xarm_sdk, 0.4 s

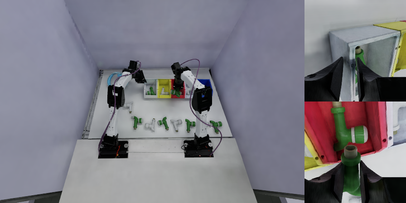R 439 -194 110, 31 -18 -93, -24 -96 11, 24. L 550 93 79, 45 -49 -75, -2 -84 54, 22. Camera -197 32 965, 52 -1 -86, -1 -100 0
right.set_servo_cartesian([439.0, -194.5, 109.7, 173.5, -20.1, -11.7])
right.set_gripper_position(211)
left.set_servo_cartesian([550.1, 93.0, 79.4, 144.0, -22.8, 14.1])
left.set_gripper_position(192)

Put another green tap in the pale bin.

right.set_servo_cartesian([468.6, -256.2, 145.1, 176.2, -24.2, -5.4])
right.set_gripper_position(92)
left.set_servo_cartesian([550.9, 95.3, 77.3, 144.3, -23.0, 13.8])
left.set_gripper_position(21)
